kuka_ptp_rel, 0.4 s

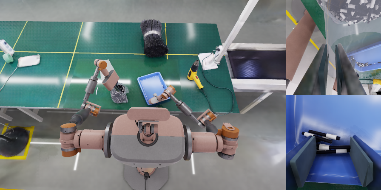R joints 135 -86 -139 -79 30 85 27, 463 -59 21, 31 21 -93, 38 -92 -8, 38. L joints -127 -86 112 -87 -52 119 -112, 481 236 172, -26 -40 -88, 93 -36 -10, 8. Camera -189 6 1354, 47 3 -88, 3 -100 -1

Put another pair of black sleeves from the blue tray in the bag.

R: GRIP(30.6)
L: GRIP(3.1)
